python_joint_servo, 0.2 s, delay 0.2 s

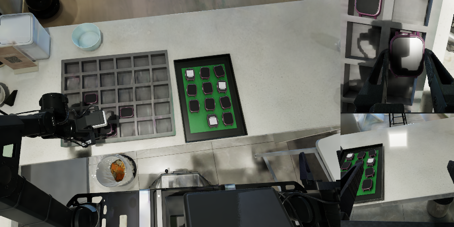R joints 1 2 -1 -1 -3 5, 138 -342 256, 99 -2 -12, -3 -99 -10, 101. L joints 7 109 -41 11 -32 85, 275 283 87, 12 -49 -86, -98 -21 -2, 41. Camera 134 56 799, 25 -1 -97, -6 -100 0
right.servo_j([0.024, 0.038, -0.022, -0.016, -0.050, 0.092])
right.gripper.move(0.101)
left.servo_j([0.130, 1.907, -0.714, 0.201, -0.555, 1.478])
left.gripper.move(0.041)

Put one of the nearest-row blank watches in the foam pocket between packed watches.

left.servo_j([0.324, 2.046, -0.929, 0.499, -0.554, 1.879])
left.gripper.move(0.030)
